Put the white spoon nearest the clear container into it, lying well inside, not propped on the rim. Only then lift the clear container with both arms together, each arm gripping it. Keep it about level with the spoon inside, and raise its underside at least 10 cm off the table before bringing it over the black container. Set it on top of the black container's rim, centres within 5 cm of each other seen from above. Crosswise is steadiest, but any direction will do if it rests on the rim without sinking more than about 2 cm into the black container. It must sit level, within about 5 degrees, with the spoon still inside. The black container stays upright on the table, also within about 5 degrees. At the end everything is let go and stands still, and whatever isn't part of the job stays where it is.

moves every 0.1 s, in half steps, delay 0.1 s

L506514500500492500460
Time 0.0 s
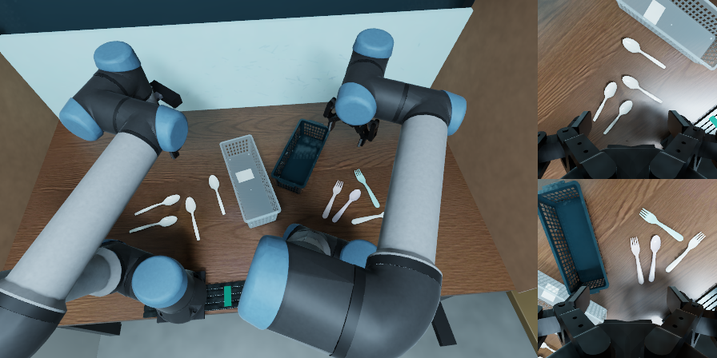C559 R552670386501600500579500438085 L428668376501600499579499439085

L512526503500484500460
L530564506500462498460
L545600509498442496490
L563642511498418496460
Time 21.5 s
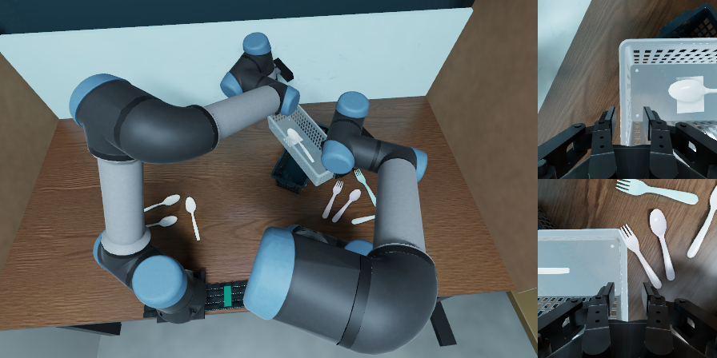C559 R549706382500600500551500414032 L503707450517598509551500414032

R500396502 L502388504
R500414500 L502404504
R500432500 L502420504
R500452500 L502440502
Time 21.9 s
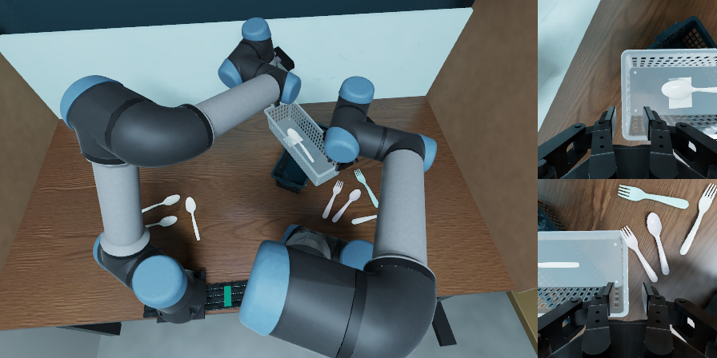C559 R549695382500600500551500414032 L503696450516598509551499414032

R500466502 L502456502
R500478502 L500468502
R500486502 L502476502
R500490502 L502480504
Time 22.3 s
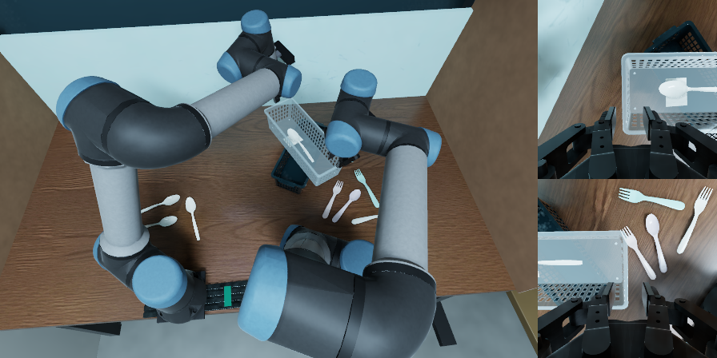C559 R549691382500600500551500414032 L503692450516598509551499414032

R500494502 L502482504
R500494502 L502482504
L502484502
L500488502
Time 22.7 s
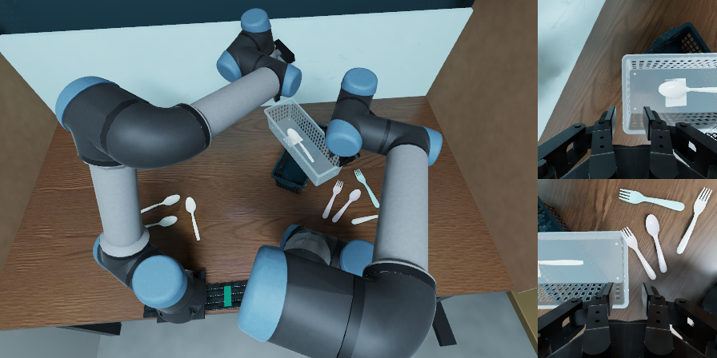C559 R549690382500600500551500414032 L504691450517598510551500414032

L500494502
hold
hold
hold
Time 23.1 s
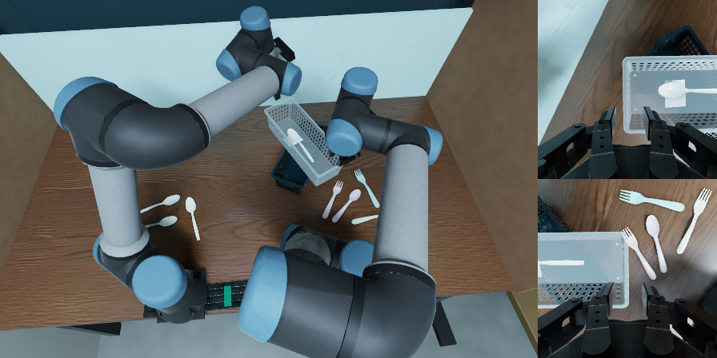C559 R549690382500600500551500414032 L504689451517598510551500414032

hold
hold
hold
hold
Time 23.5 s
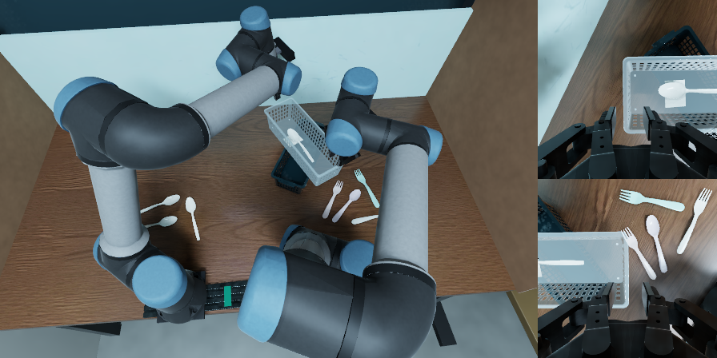C559 R549690382500600500551500414032 L504689451517598510551500414032

hold
hold
hold
hold
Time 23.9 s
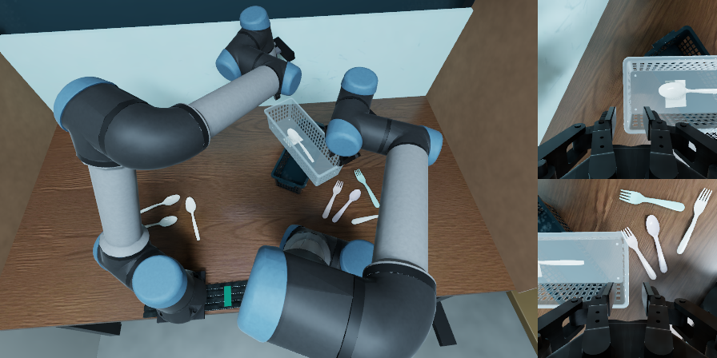C559 R549690382500600500551500414032 L504689451517598510551500414032

hold
hold
hold
hold
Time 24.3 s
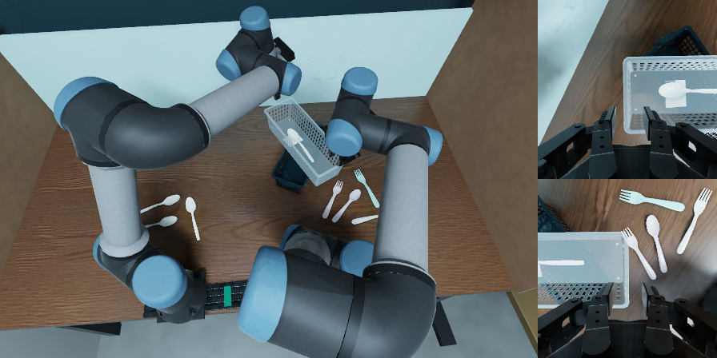C559 R549690382500600500551500414032 L504689451517598510551500414032

done
